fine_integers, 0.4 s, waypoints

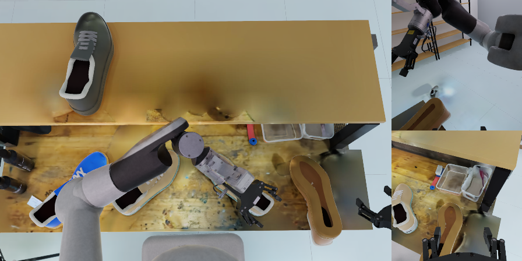R 249 -433 274, 75 30 -58, 37 -93 0, 69. L 228 -181 244, -55 -74 -38, -78 62 -9, 69. Camera 151 -7 1118, 31 -1 -95, -1 -100 0
24875,-43300,27438,-26038,-4946,-13335,6940,22846,-18102,24399,8216,-18451,6696,6940

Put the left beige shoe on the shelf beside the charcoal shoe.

24875,-43300,27438,-26038,-4946,-13335,6940,23700,-19057,17111,9073,-22010,4294,6940
